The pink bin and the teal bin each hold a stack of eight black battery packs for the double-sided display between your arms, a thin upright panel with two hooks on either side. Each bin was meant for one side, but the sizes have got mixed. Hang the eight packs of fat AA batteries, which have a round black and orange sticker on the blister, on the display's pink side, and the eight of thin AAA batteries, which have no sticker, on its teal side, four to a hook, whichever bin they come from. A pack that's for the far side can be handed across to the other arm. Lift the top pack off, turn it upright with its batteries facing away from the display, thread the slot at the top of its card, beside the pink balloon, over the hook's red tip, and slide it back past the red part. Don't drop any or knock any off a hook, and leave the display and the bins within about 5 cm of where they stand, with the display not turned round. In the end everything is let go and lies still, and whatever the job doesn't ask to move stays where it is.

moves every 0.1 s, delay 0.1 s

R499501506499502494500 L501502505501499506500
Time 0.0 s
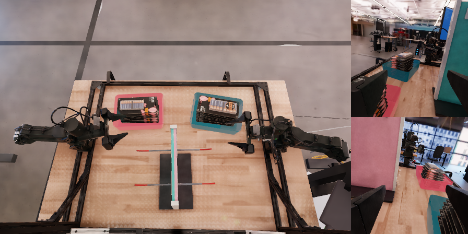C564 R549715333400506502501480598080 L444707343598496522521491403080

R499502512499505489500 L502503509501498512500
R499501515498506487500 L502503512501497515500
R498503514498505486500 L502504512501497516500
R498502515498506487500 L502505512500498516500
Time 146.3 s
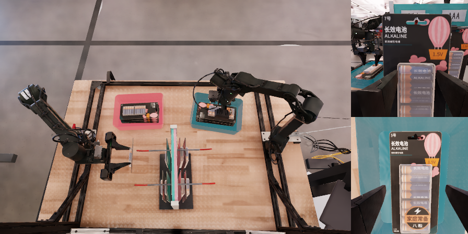C564 R545735373477597503516501599079 L453700307600499502502502400050

hold
R499505501501501500500 L502500500
R497509502 L504500499500500499490
R498513502501501500500 L505499500
R497513502 L506499500
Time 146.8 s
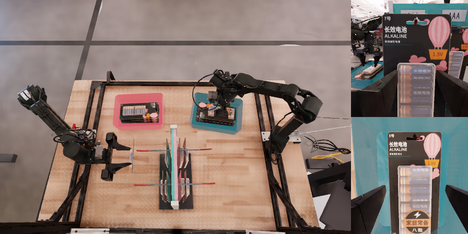C564 R545737373477597504516500599079 L454700306600499502502502400050

R497513501 L506500501
R498511500 L506500500
R499509500 L505501500
R499507500 L505502500
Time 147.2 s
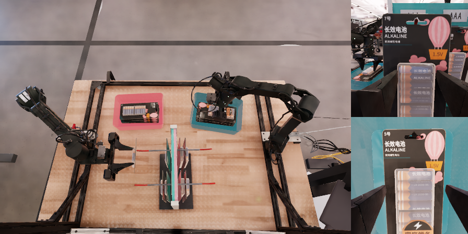C564 R544742374477597504517500599079 L456700306600498502502502400050

R499505500 L506502501
R499503500 L506501501
R500502500500500500460 L506501500
R501501500501500500460 L505502500
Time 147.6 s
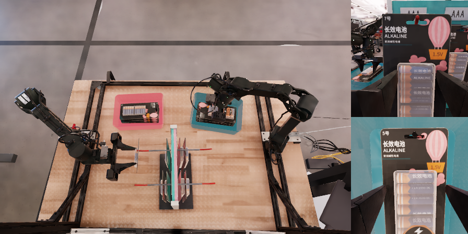C564 R543744374477597504517500599073 L459700307600498502502502400050

R500501500501500500460 L506503500
R501501500500500500460 L507502500
R501500500500500500460 L510501501500499498490
R501501500500500500460 L513501501500499497490
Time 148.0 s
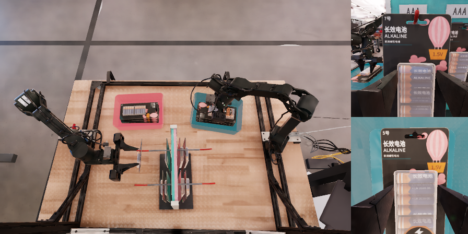C564 R543744374477597505517499599056 L461701306600498502502502400050

R500499499 L514500501500500496490
R500497500 L514501500500500496490
R500494500 L514501500500500495490
R500491501 L515501501501500495490
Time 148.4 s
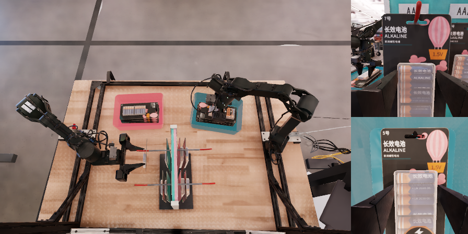C564 R543744374477597504517500599056 L467702306600493503503501400050

R499493501 L509500500
R499493501 L508500500500500498490
R499491500 L509501500500500498490
R499491501 L509500501
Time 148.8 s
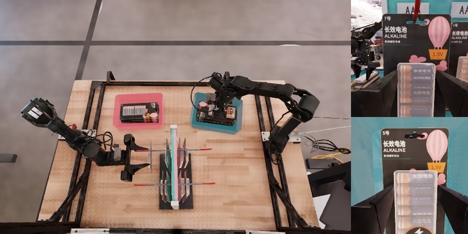C564 R543741374477597504517500599056 L471702306599489502503502400050

R499492501 L508500500500500497490
R499491501 L508501501
R500491501 L508500501500500497490
R500493501 L506501500
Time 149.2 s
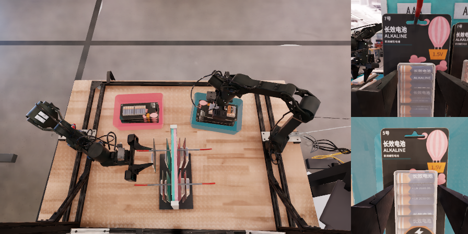C564 R543738374477597504517500599056 L474702307599485503503501400050

R499497500 L505501500
R499498500 L506500500500500498490
L506500501
L505500500
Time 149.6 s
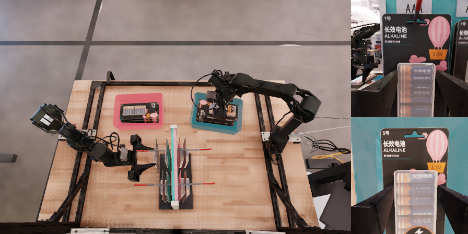C564 R543737374477597504517500599056 L477702307599483502503501400050

L505501500500500499490
L504501500
L503499500
L504500501
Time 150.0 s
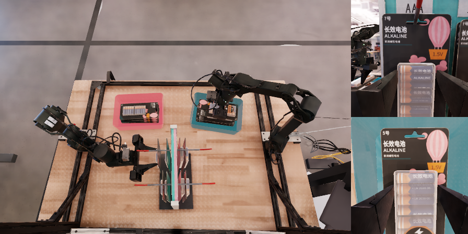C564 R543737374477597505517499599056 L479702307598481502503501400050

L505501501500500499490
L505501500
L505500500
L504500501501500499490
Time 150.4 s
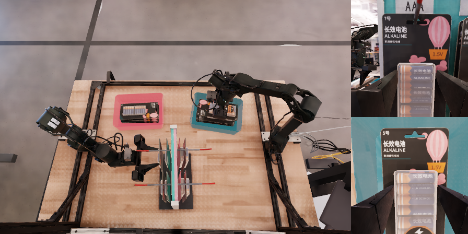C564 R543737374477597505517499599056 L481702307598480502503501400050

L504500501
L505500500
L504501500
L502501500
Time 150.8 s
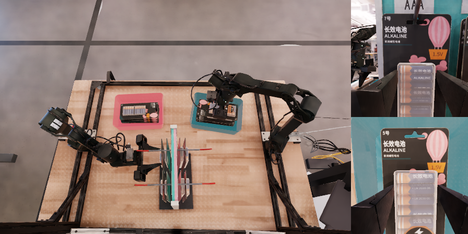C564 R543737374477597505517499599056 L482702307598479502502502400050

hold
hold
hold
R500497499501500500490 L500500500500500500530
R500494497502500501490 L500500500500500500530
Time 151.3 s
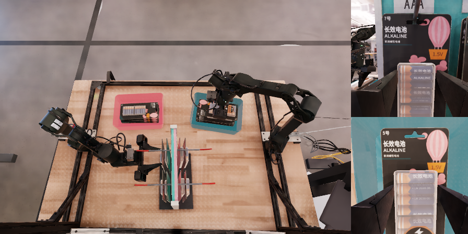C564 R543736374477597505517499599056 L483702306598479502502502400051

R500491494503500502490 L500500500500500500526
R500491492504499502490 L500500500500500500507
R499492491505499502490 L495501500
R499492491505499503490 L490500500500500501500
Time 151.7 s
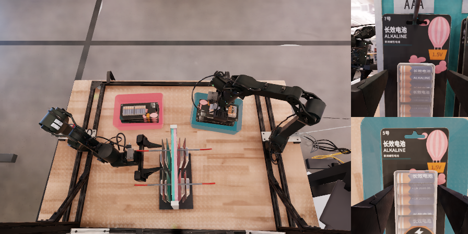C564 R543734372475596508516496599056 L483702306598479502502502400079

R500493491504499503490 L487501500
R500493490504499502490 L487501501
R501494490503499502490 L488501503500500503500
R500493490503499503490 L489502504501500504500
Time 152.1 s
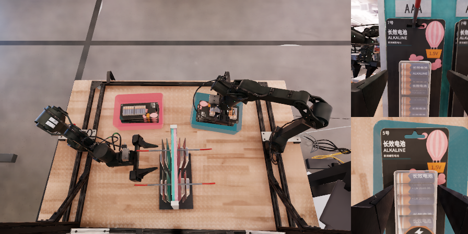C564 R543730367471595514515490598056 L478702306598480502502502400079

R500494490503499503490 L491504508501500506500
R500494490504499503490 L492505511502500507500
R500494490504499504490 L493507513502499507500
R500494489503499504490 L493507511502500507500
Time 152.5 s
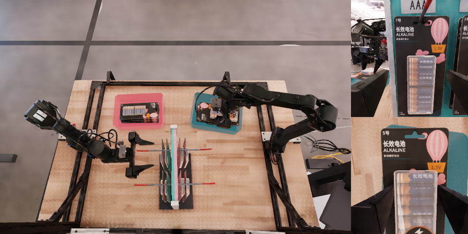C564 R543728364468593518514486598056 L474703309599488502502504400079

R500494489503499504490 L494507512502499507500
R500494490503499504490 L495507512502500507500
R500495490503498504490 L495507513502499506500
R500495489502498504490 L495507513502499506500
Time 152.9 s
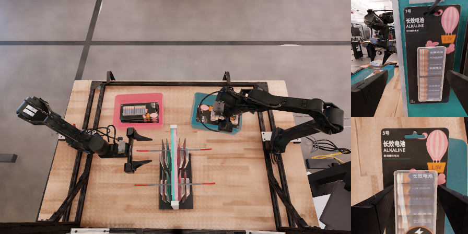C564 R543726359462590521513482598056 L472706314600497502502507400079

R500495489502498505490 L495507512501499507500
R500494489502499505490 L495507513501499507500
R500495489502499505490 L496507513501499507500
R500494489502498505490 L496506513502499506500
